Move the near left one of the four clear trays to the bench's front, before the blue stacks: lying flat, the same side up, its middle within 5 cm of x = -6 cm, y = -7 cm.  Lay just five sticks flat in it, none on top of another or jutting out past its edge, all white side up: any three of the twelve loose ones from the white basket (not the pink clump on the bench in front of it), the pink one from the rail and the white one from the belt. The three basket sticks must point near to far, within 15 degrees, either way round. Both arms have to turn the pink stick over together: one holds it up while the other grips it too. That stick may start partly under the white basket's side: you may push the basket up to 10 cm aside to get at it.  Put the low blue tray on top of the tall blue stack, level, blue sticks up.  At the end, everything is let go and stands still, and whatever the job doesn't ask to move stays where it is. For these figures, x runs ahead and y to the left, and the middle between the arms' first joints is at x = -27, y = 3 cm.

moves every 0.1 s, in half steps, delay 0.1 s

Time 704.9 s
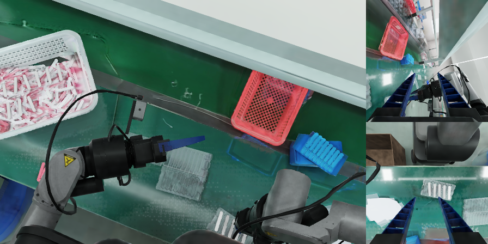C573 R543764259494599484407500536059e600665243 L511716307598507519511403479059e414716235

hold
hold
hold
hold
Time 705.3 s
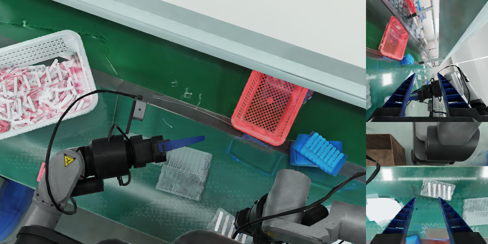C573 R543764259494599484407500536059e600664243 L511716307598507519511403479059e414716235

hold
hold
hold
hold
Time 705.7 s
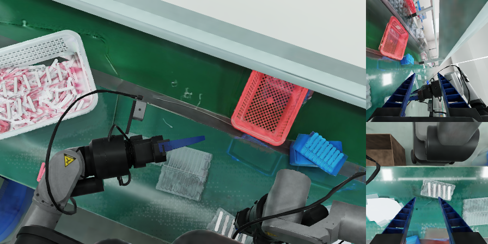C573 R543764259494599484407500536059e600664243 L511716307598507519511403479059e414716235

hold
hold
hold
hold
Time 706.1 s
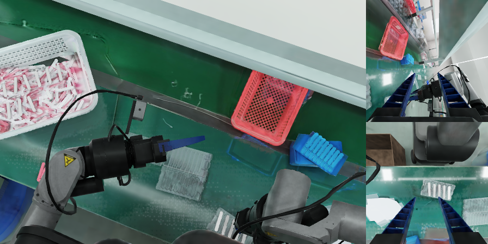C573 R543764259494599484407500536059e600664243 L511716307598507519511403479059e414716235

done
